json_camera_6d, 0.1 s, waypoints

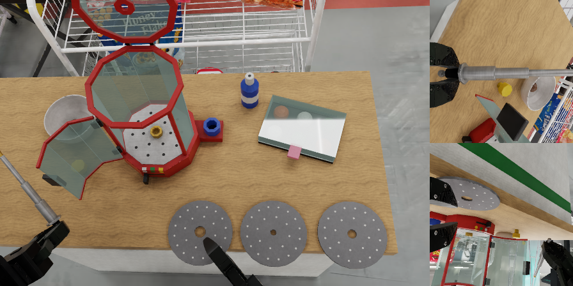R -8 204 786, -56 -52 64, -36 -55 -76, 23. L -327 176 826, 8 -30 95, 86 -46 -22, 12. Camera 851, -9 -43 -90
{"right": {"position": [-0.008, 0.204, 0.786], "rotation": [-0.744, 0.657, -0.124, -0.359, -0.549, -0.755], "gripper": 0.023}, "left": {"position": [-0.327, 0.176, 0.826], "rotation": [-0.503, -0.836, -0.218, 0.860, -0.461, -0.219], "gripper": 0.012}}

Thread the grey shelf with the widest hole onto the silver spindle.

{"right": {"position": [0.011, 0.257, 0.787], "rotation": [-0.827, 0.549, -0.122, -0.211, -0.505, -0.837], "gripper": 0.024}, "left": {"position": [-0.313, 0.198, 0.820], "rotation": [-0.482, -0.828, -0.285, 0.870, -0.417, -0.263], "gripper": 0.000}}
